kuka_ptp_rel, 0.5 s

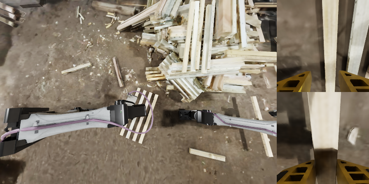R joints -97 120 100 -71 -1 -100, -44 -795 76, 1 2 -100, 6 -100 -2, 23. L joints -84 105 80 -66 0 -64, 36 70 82, 0 1 -100, -34 -94 0, 32. Camera 72 1 606, 16 1 -99, 1 -100 -1

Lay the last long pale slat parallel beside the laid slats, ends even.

R: PTP_REL {A1 0.20, A2 -3.65, A3 -0.94, A4 -2.14, A5 -0.72, A6 0.07}
R: GRIP(9.2)
L: PTP_REL {A1 2.25, A2 -2.66, A3 0.26, A4 -3.34, A5 -0.05, A6 3.01}
L: GRIP(61.7)
